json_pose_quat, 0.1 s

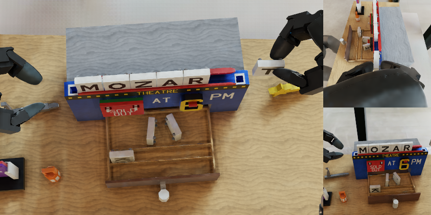R 409 -162 251, -4 75 -66, 100 5 0, 12, tips -25 70 123, -24 89 121, -58 39 54. L 370 162 229, 17 -78 -60, 98 18 4, 27, tips 14 62 126, 13 92 124, 46 35 50. Camera 144 -8 880, 31 0 -95, 2 -100 0
{"right": {"position": [0.409, -0.162, 0.251], "rotation": [0.299, -0.627, -0.661, -0.284], "gripper": 0.012, "thumb": [-0.025, 0.070, 0.123], "index": [-0.024, 0.089, 0.121], "middle": [-0.058, 0.039, 0.054]}, "left": {"position": [0.370, 0.162, 0.229], "rotation": [0.353, 0.580, 0.682, -0.272], "gripper": 0.027, "thumb": [0.014, 0.062, 0.126], "index": [0.013, 0.092, 0.124], "middle": [0.046, 0.035, 0.050]}}

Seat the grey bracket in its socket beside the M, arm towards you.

{"right": {"position": [0.408, -0.146, 0.238], "rotation": [0.293, -0.622, -0.674, -0.270], "gripper": 0.000}, "left": {"position": [0.376, 0.226, 0.179], "rotation": [0.273, 0.593, 0.727, -0.212], "gripper": 0.032, "thumb": [0.014, 0.063, 0.126], "index": [0.013, 0.091, 0.124]}}
